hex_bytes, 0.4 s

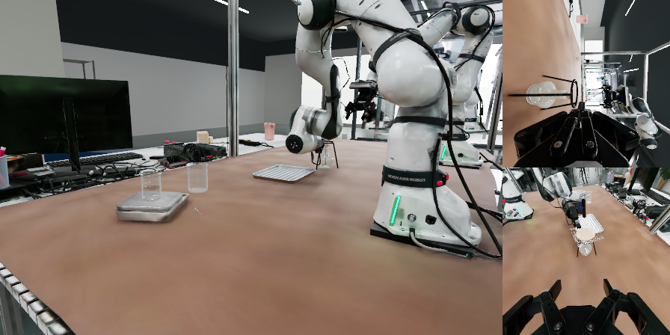R 527 86 1578, -49 76 -42, -64 0 77, 87. L 331 159 1378, 51 4 86, 2 -100 3, 2. Camera 310, 0 21 98, 100 0 0

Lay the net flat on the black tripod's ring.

7FD8067FD8008008000137FD7FF800800800800FFF
